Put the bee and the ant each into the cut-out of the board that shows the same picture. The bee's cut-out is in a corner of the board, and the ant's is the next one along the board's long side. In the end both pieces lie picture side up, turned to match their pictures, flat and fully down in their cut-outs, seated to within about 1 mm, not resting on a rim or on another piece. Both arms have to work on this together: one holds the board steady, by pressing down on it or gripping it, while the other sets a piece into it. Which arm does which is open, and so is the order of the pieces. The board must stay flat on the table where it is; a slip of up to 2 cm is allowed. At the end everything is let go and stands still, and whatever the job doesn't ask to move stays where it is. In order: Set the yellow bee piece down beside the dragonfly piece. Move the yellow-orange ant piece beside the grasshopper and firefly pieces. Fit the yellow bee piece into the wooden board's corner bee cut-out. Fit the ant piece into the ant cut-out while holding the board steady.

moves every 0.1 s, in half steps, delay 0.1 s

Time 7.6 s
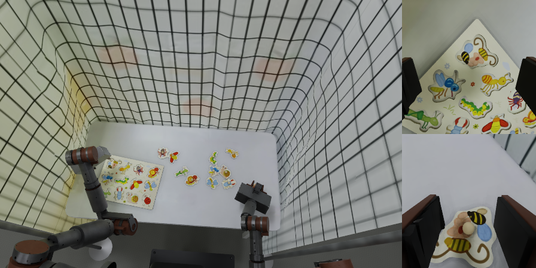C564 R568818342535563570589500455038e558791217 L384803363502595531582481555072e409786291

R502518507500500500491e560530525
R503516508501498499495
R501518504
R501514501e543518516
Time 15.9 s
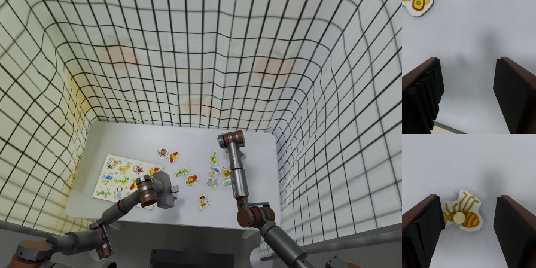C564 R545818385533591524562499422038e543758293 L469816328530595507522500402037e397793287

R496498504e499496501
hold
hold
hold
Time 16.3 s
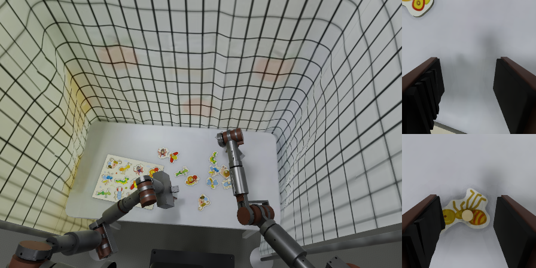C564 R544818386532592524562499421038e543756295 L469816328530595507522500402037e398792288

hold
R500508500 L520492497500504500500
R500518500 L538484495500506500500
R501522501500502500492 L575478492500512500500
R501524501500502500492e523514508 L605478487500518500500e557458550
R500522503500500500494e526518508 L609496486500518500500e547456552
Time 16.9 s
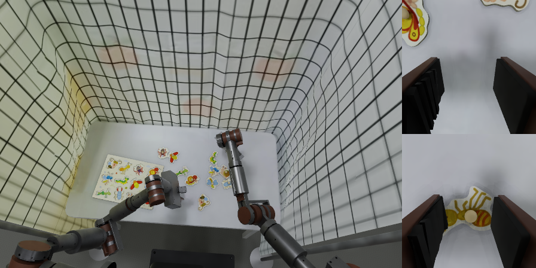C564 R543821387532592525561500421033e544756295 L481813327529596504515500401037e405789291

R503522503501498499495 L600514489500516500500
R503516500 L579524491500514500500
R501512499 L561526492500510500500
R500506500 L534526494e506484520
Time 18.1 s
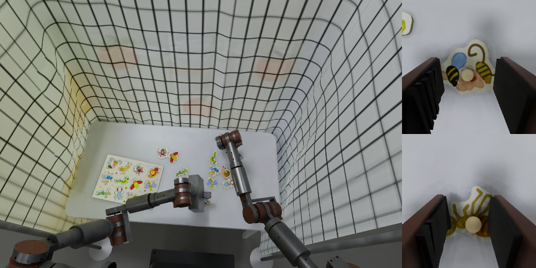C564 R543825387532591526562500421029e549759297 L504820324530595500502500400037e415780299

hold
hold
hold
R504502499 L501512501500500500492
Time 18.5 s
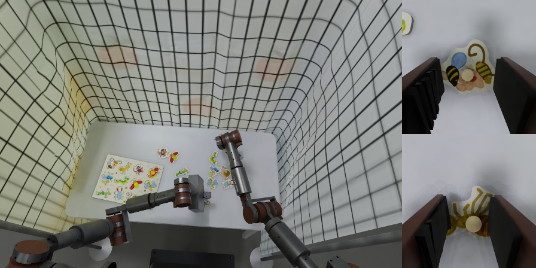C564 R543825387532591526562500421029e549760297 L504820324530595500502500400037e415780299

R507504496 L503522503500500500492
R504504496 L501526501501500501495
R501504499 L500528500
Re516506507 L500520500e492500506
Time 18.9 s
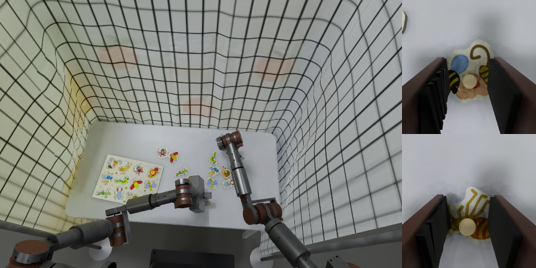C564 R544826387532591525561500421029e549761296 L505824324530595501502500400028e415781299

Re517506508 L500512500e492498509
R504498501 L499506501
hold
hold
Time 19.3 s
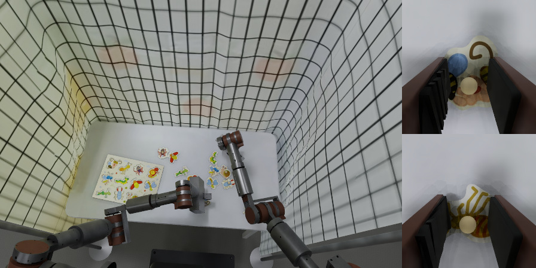C564 R544826387532591525561500421029e551762297 L505827324530595501502500400027e413781299

hold
hold
hold
hold
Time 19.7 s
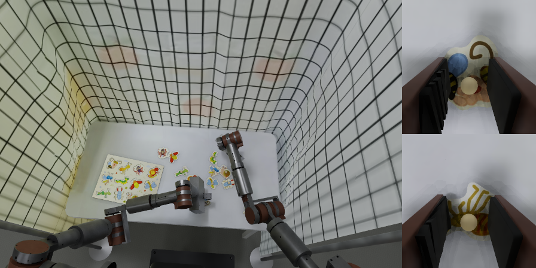C564 R544826386532591525562500421029e551762297 L505827324530595501502500400027e413781299

hold
R500502500500500500472 L500500500500500500473
R500500500500500500472 L500500500500500500473
R500500500500500500490 L500500500500500500488
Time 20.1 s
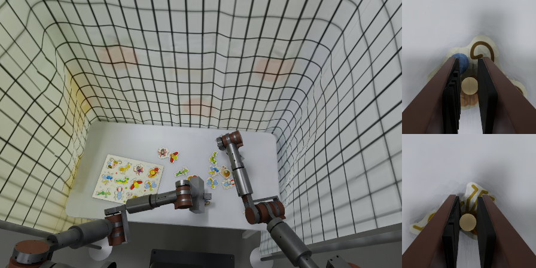C564 R544826387532591525562500421012e551762297 L505827324530595501502500400012e413781300

R500500500500500500490 L500500500500500500488
R500500500500500500490 L500500500500500500488
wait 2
R497478500 L500484500
R492454500 L500468500
R484458504 L501468501
R477466503 L500472500
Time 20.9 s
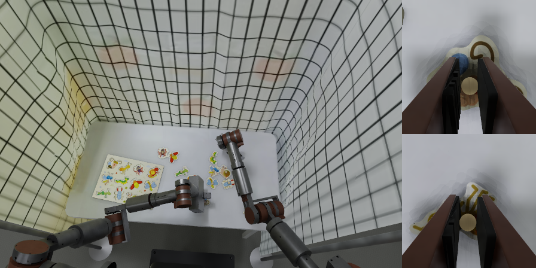C564 R544822386532591525561500421012e550761297 L504824324529596501502501400012e414780301

R487482502 L500484500
R496496501e509500508 L501496501
Re510502507
R503498503
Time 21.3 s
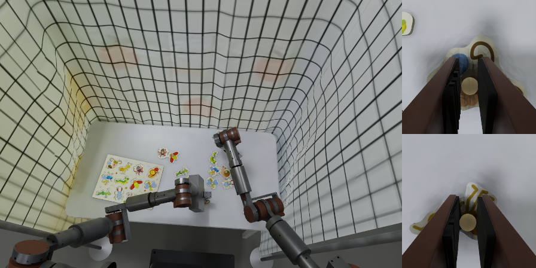C564 R540818386532591525562500421012e550759298 L505821324529596501502501400012e414779301

hold
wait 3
R497500500e501498501
R492502500499492501490e500500500
R483502500496484501490e497500497
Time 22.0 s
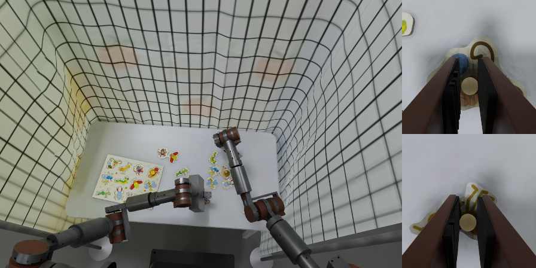C564 R540818386532591525563500422012e550759298 L505821324530596501502501400012e414779301

R472502498494478503490e494498497
R463502498493470504490e496500496
R455502498493464504490e494500494
R452502498493460504490e493500493
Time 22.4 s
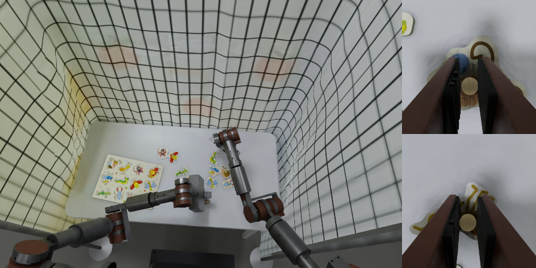C564 R535818387526593527574498433012e549759298 L505821324530596501502501400012e414779301

R445500496494456503490e491500492
R441498495496452504490e491502492
R441496495496450504490e491502492
R439496494497450503490e491502492
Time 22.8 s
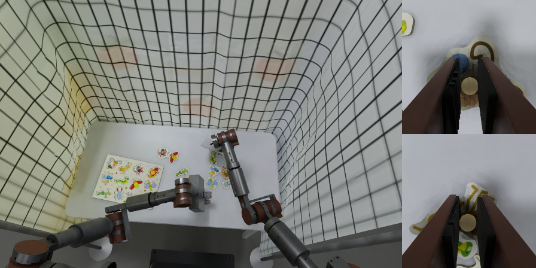C564 R522817386512595530595498468012e547760296 L505821324530596501502501400012e414779301

R436492494500448503490e490502490
R438490492501450504490e491504489
R441490492504452504490e491504489
R442488494506452503490e491504489
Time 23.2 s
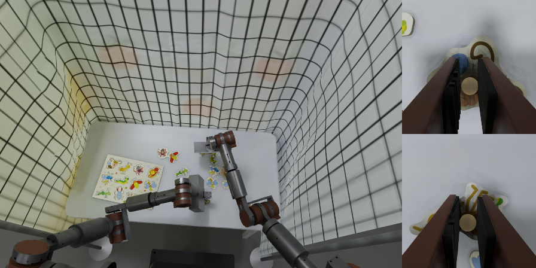C564 R508816385497595532600501508012e545760294 L505821324530596501502501400012e414779301

R446488492506456503490e491500492
R452488492506460503490e491502492
R457488492506464503490e493502493
R462488493507470501490e496502493
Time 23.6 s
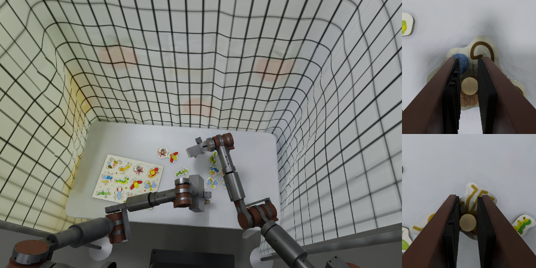C564 R497813384484593533591501541012e544760292 L505821324530596501502501400012e414779301

R469490495507478501490e496502493
R479494496504484501490e496502496
R489498497501490501490e499500499
R496498499e500500500
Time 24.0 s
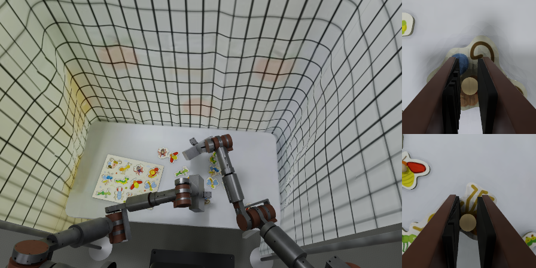C564 R492811383478592534584500554012e543760291 L505821324530596501502501400012e414779301

hold
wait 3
R500518500 L480496503500494500490
R499534499 L460492506500486500490
R500548497 L427488512500472500490
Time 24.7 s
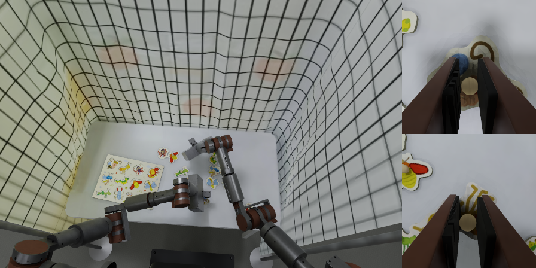C564 R490813383477591534583500556012e543761291 L502819325530595502505501400012e412780301

R501556499e524518507 L401484518499460499490
R501548499e527516510 L390488527499452499490
R507538501 L387488533500448500490
R503526500 L389490537500446500490
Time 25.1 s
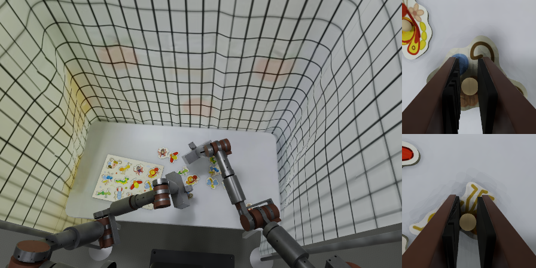C564 R490822383477591534583501556012e546764292 L484816329529595510532500405012e402786297

R501516499 L390490541500442500490
R500506500 L387492544500440500490
Re514504511 L389494545500440500490
R499500499500500500517e517506511 L392498548500438500490
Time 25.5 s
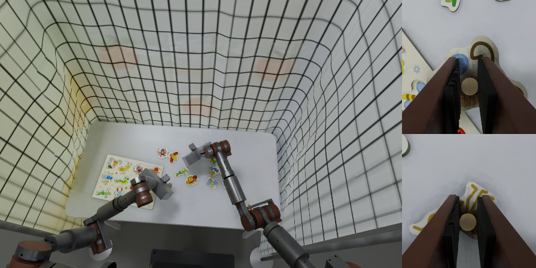C564 R490826383476591534583501556012e547764292 L456814339520595522574500433012e390792291

R504502501501500499517 L393500549500438500490
R501502501500500500506 L392502551500438500490
L392502554500436500490
R499480499 L390504552500436500490
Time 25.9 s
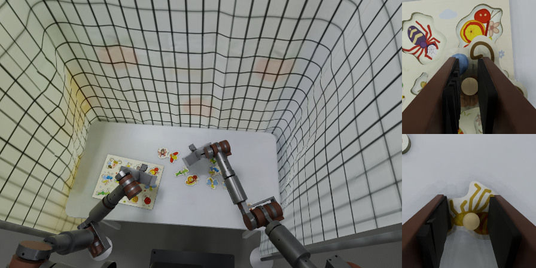C564 R490827382476591533583501556028e549766293 L432814351508595529597499476012e386794287

R497460494 L392506551500436500490e506500494
R466456469509490506500e505524480 L392510551500436500490e508498500
R436458443514482508500e504544459 L395512551499438499490
R426470427514478511500 L400512545500444500490
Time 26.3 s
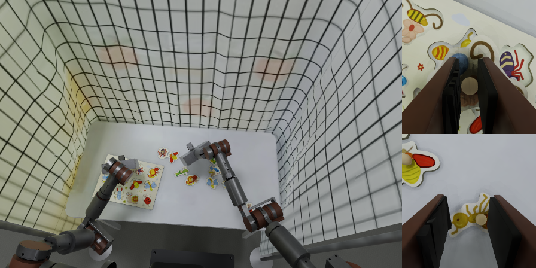C564 R485817379473589536580500560028e549768290 L408816362493596528597500526012e385793287

R418476420516476515500 L407510541500448500490
R415486415516476515495 L427518529500460500490
R414490413514476514495e516540460 L447522520500472500490
R414494413513476515500e525536471 L473526510499486501490
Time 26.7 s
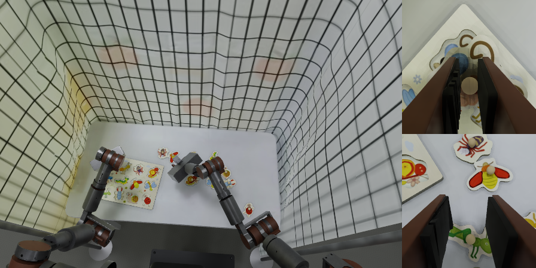C564 R467812361457581540568500573026e548777277 L390819370484596524582499558012e384792290

R417498416513476515500 L493528502
R417500413512476517495 L499516499
R414506411510474518495e518524476
R415510412509476520500e524520490
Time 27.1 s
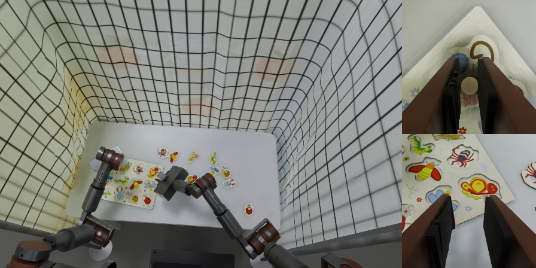C564 R448810343439569539554500584022e550783269 L388823370482596523579500561012e383792289

R420514416510476518500
R427514423509478517500
R433520429506480514500
R451530447503486511495e510502513
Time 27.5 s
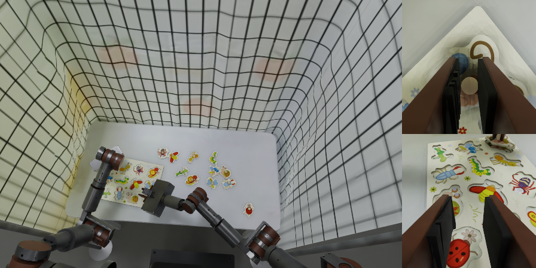C564 R431811327424556532539500592022e552786265 L388823370482596523579500561012e383792289

R468540464500490506495e514502522
R489538486501494501500
R499530496
R501520496
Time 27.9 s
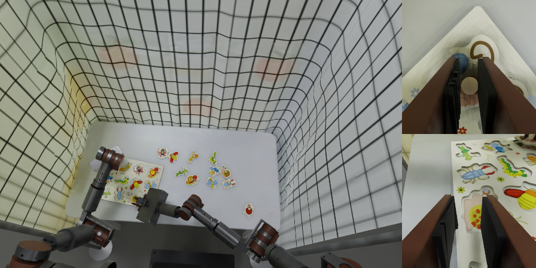C564 R424818320419552528533501595018e553787266 L388823370482596523579500561012e383792289

R501508496e506500511
Re506498511
hold
R501504499
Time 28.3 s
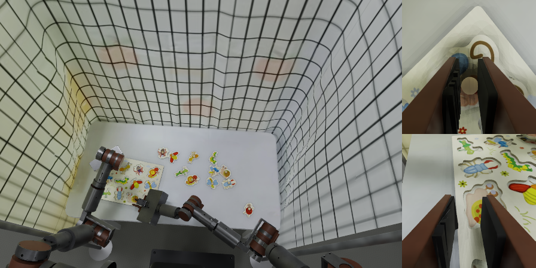C564 R424820320419552527532500595018e554787267 L388823370482596523579500561012e383792289

R501504499
hold
hold
hold
R501502501500500500492 L500504500
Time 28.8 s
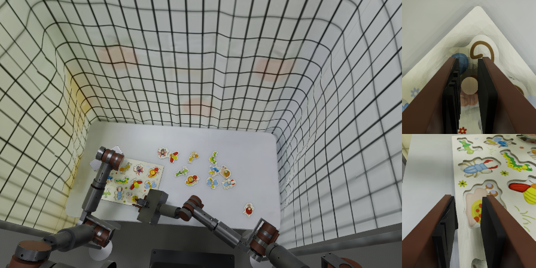C564 R425820320419552527532501595018e554787267 L388823370482596523579500561012e383792289

R500502503500500500492 L499506499
R500510503500500500495 L499504499
R500516503
R500516500e510496521
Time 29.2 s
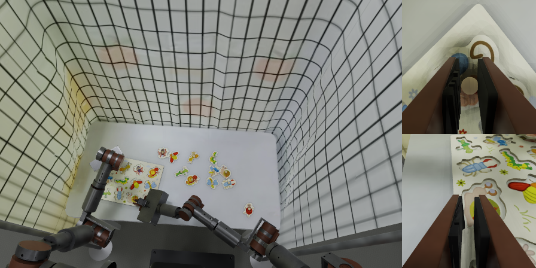C564 R425821320419552527533501595007e555787268 L388824370482596523579500561012e383792289

R500512500e510496524
R503506503
hold
hold
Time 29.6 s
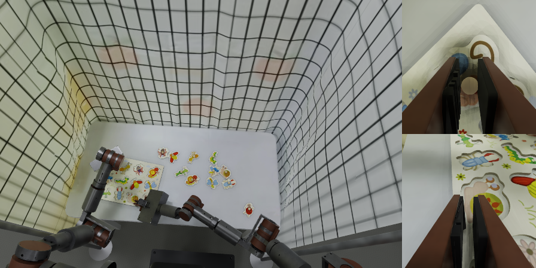C564 R425823320419552527532501595006e556786270 L388824370482596523579500561012e383792289

hold
R500502500
R500506500
R500506500
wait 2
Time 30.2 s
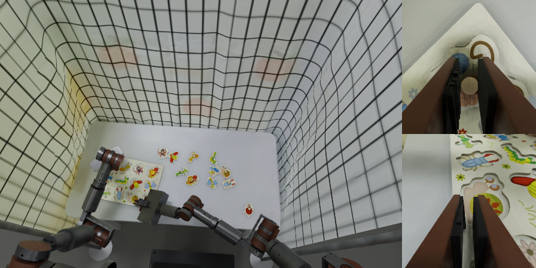C564 R424823320419551527533501595006e556786270 L388824370482596523579500561012e383792289

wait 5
R500502500
hold
hold
hold
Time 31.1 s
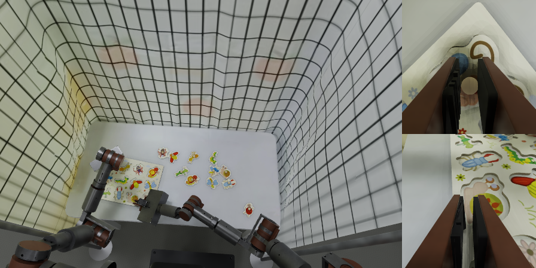C564 R424823320419551527532502595006e556786270 L388824370482596523579500561012e383792289

hold
hold
hold
hold
hold
R500502500
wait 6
R500502500
hold
hold
hold
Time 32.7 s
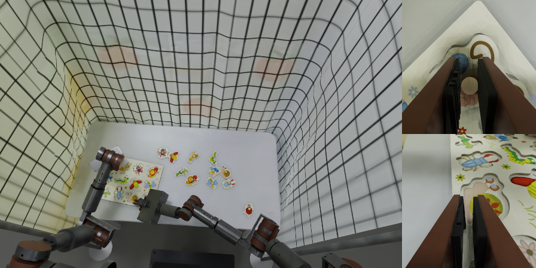C564 R424823321418551527532501595006e556786271 L388824370482596523579500561012e383792289

L500502500
L499502501501502499490
L496502501
L496504501
L497504503
L499504501
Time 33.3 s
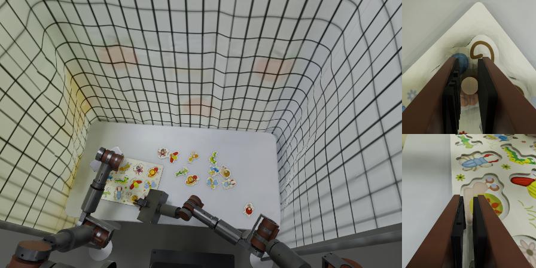C564 R424823321418551527532501595006e556786271 L387824371483595524580499560012e382793288

R500502500 L500504500
L500504500
L500504500
L500504500
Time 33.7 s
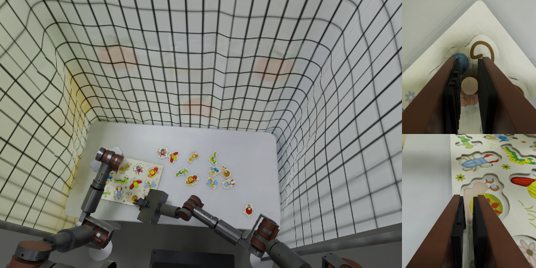C564 R424823321418551527532501595006e556786271 L387825371483595524580499560012e382793288

L500504500
L500504500
L500506500
L500504500
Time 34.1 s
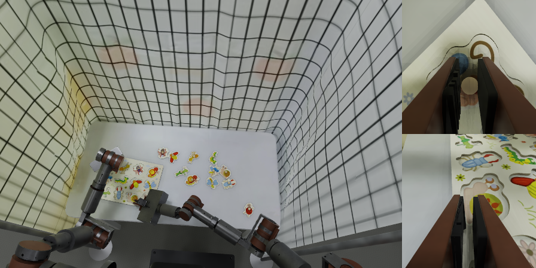C564 R424823321418551527532501595006e556786271 L387826371482595524580499560012e382793288

hold
L500500500
R500502500 L500498500
L500496500
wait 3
L501500501500500500515
L500500500500500500515
R500502500 L500500500500500500506
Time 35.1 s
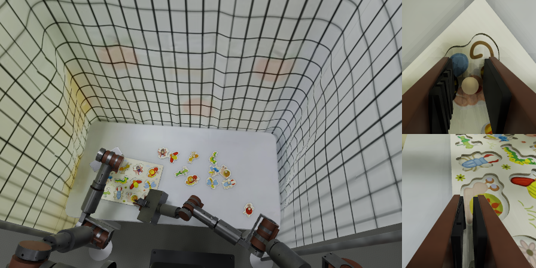C564 R424823321418551527532501595006e556786271 L387826371483595524580499560024e382793288

hold
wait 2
L504478501
L510454501500504500500
L561456509501522499500
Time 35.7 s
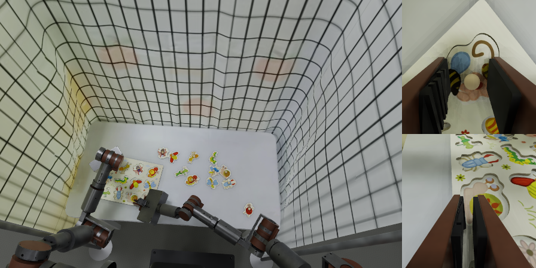C564 R424823321418551527532501595006e555786271 L387825370482596523580500560027e382793288

L606464514500538500500
L623472514499546499500
R501502499 L627478515499548499500
L627482515499546499500
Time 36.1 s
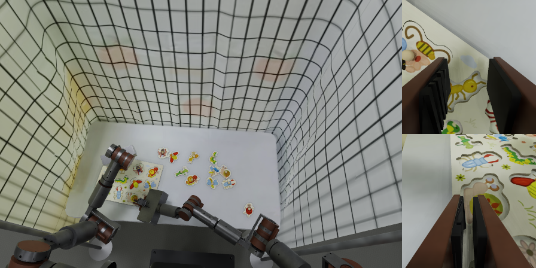C564 R424823321418551527532501595006e555786271 L409816373490596527594500535027e389789295

R501502501 L630486515499546499500
R500502500 L629490514499546501504
L629492514499548501500
L629496514497548500500
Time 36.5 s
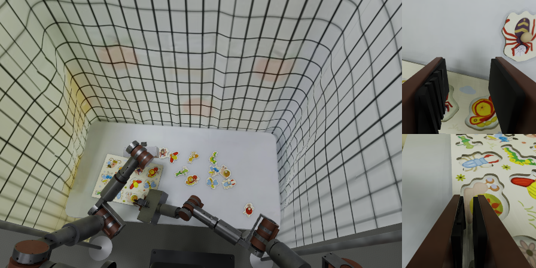C564 R424823321418551527532501595006e555786271 L437813376500596527600500499030e398783303

L629500514499546499500
L629502514500546500500e535448548
L627506513499546501500e536438552
L618510514500544503500
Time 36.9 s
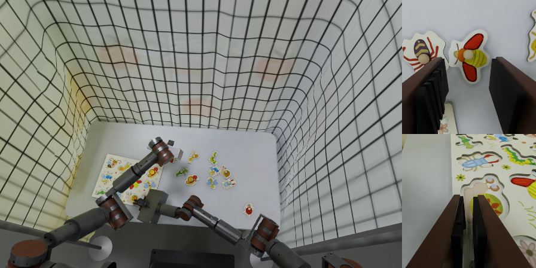C564 R424823321418551527532501595006e555786271 L466814379511597524593499463031e408773311

L610512513500540503500
L589514509499532501505
L575510509499526501505e540436528
L541518504499514501500e516458524
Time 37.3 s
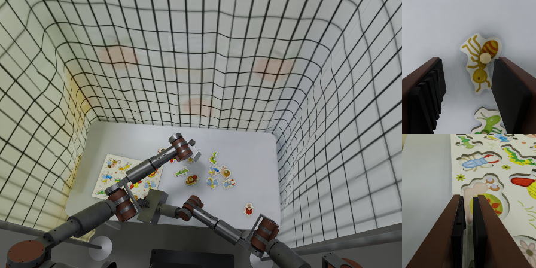C564 R424823321418551527532501595006e555786271 L489818382516597519578499438035e418761317

L510522504
L501516501
R500502500
R500504500
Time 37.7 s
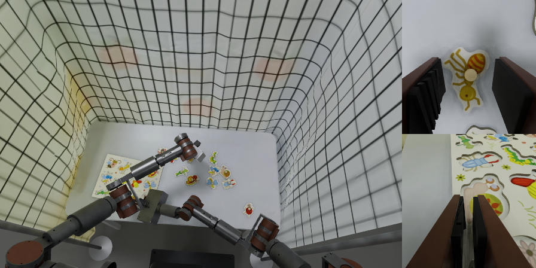C564 R424823321418551527532501595006e555786271 L492821382516597518576500435035e421756320

hold
hold
R503502500
L501510499500502500493
L504520499500502500493
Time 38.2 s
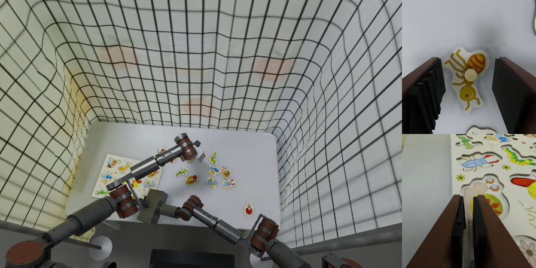C564 R424823321418551527532501595006e555786271 L492821382516597518576500435033e421756320

L503524500
L501526499e493494507
L500520497e489492511
L496512501
